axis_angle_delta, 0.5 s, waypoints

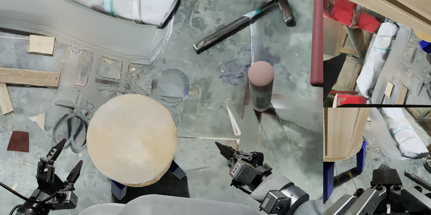R 247 -92 284, 55 67 -50, 83 -39 39, 0. L 198 253 276, 89 -36 -28, -39 -29 -87, 101. Camera 106 31 1441, 18 2 -98, 10 -99 0

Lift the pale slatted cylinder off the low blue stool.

right position: -0.9 3.9 1.0; rotation: -0.28 -0.30 0.91 8.6
left position: -1.8 -1.2 0.5; rotation: 0.72 -0.50 -0.49 10.4
